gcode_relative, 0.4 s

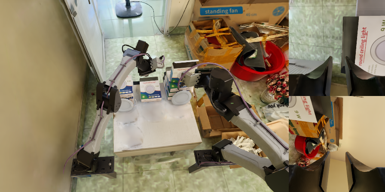R 337 -264 310, 96 3 -27, 27 -5 96, 29. L 507 5 83, 21 -49 -84, -97 -3 -23, 23. Camera -131 41 896, 51 -1 -86, -6 -100 -2

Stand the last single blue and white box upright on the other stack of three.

T1 G91 G1 X0.5 Y0.3 Z-0.6 A0.0 B0.0 C0.0 S30.0
T2 G91 G1 X0.1 Y-7.0 Z-18.6 A-0.2 B-1.1 C-0.2 S23.3
